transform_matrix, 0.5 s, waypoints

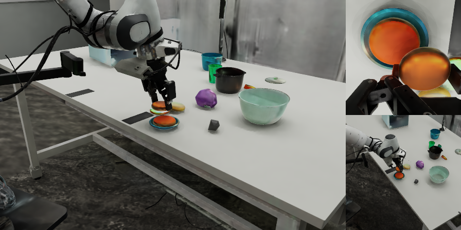R 730 -200 53, 18 -8 -98, 38 93 -1, 65. Camera -111 -648 430, 83 40 -40, 44 -90 0
matrix: -0.907 0.379 0.181 0.730 0.370 0.925 -0.085 -0.200 -0.200 -0.010 -0.980 0.053; gripper: 0.065

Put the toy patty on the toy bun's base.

matrix: -0.928 0.318 0.193 0.698 0.311 0.948 -0.063 -0.222 -0.203 0.002 -0.979 0.053; gripper: 0.025
